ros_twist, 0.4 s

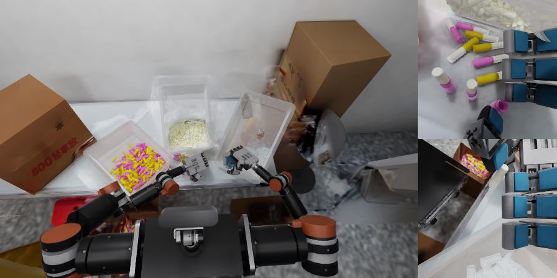R 438 -186 175, -29 38 -88, -96 -9 28, 3, tips -98 -73 130, -86 -90 120, -54 -95 104, -29 -110 98. L 504 2 37, 28 36 -89, 83 -55 3, 11, tips -101 72 131, -87 96 123, -57 104 113, -31 116 104. Camera -103 -37 1370, 53 -4 -84, -5 -100 1

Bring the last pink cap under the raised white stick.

right_twist: {linear: {x: 0.000, y: 0.000, z: 0.000}, angular: {x: 0.00, y: 0.00, z: 0.00}}
right_gripper: {position: 0.002}
right_thumb: {thumb_x: 0.000, thumb_y: 0.000, thumb_z: 0.000}
right_index: {index_x: 0.000, index_y: 0.000, index_z: 0.000}
right_middle: {middle_x: 0.000, middle_y: 0.000, middle_z: 0.000}
right_ring: {ring_x: 0.000, ring_y: 0.000, ring_z: 0.000}
left_twist: {linear: {x: -0.110, y: -0.044, z: 0.018}, angular: {x: 0.20, y: 0.19, z: -0.46}}
left_gripper: {position: 0.011}
left_thumb: {thumb_x: 0.000, thumb_y: 0.000, thumb_z: 0.000}
left_index: {index_x: 0.000, index_y: 0.000, index_z: 0.000}
left_middle: {middle_x: 0.000, middle_y: 0.000, middle_z: 0.000}
left_ring: {ring_x: 0.000, ring_y: 0.000, ring_z: 0.000}
